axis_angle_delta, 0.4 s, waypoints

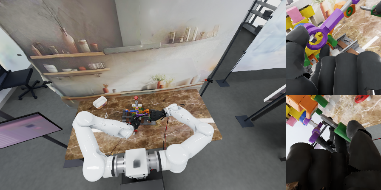R 383 -131 252, -19 49 -85, -5 -87 -49, 15, tips 14 -130 204, 19 -154 186, -24 -127 100, -12 -128 91, 9 -120 81. L 424 -10 253, 94 -33 12, -1 -36 -93, 33, tips -27 120 205, -16 160 196, -28 125 101, -16 123 93, 2 118 87. Camera -116 -40 1262, 62 -4 -79, -9 -100 -2

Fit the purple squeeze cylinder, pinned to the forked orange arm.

right position: 0.0 0.0 -0.1; rotation: 0.68 0.34 0.65 0.3; gripper: 0.0; thumb: 0.0 0.0 0.0; index: 0.0 0.0 0.0
left position: 1.2 -0.1 0.0; rotation: -0.49 -0.72 0.49 0.3; gripper: 0.0; thumb: -0.1 0.1 0.0; middle: 0.0 0.0 0.0
